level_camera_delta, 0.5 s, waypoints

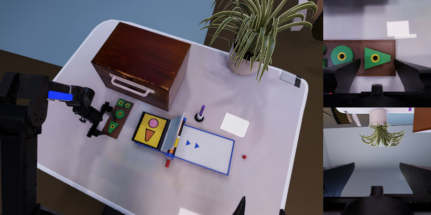R 236 495 -60, 29 18 94, -95 -4 30, 90. L -257 783 237, 41 90 -17, -37 0 -93, 71. Camera 803, -2 92 39, 100 2 0

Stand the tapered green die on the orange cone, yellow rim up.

R500500500 L500502501500500500492
